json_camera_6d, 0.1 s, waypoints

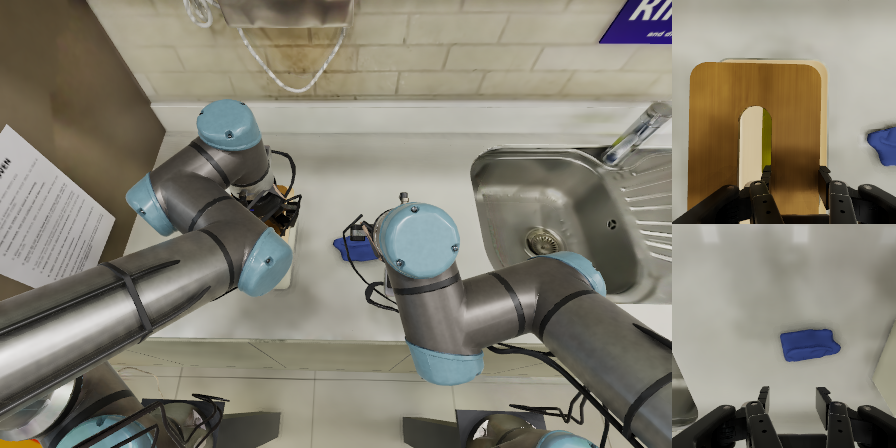R 96 15 648, 4 0 100, -100 -3 4, 50. L -137 11 723, 2 47 88, 100 2 -3, 47. Camera 755, -2 -47 -88
{"right": {"position": [0.096, 0.015, 0.648], "rotation": [-0.026, 1.000, 0.003, -0.999, -0.026, 0.037], "gripper": 0.050}, "left": {"position": [-0.137, 0.011, 0.723], "rotation": [0.037, -0.885, 0.464, 0.999, 0.023, -0.035], "gripper": 0.047}}

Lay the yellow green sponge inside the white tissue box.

{"right": {"position": [0.096, 0.016, 0.649], "rotation": [-0.026, 1.000, 0.003, -0.999, -0.026, 0.034], "gripper": 0.050}, "left": {"position": [-0.127, 0.007, 0.731], "rotation": [0.042, -0.885, 0.464, 0.999, 0.028, -0.038], "gripper": 0.007}}
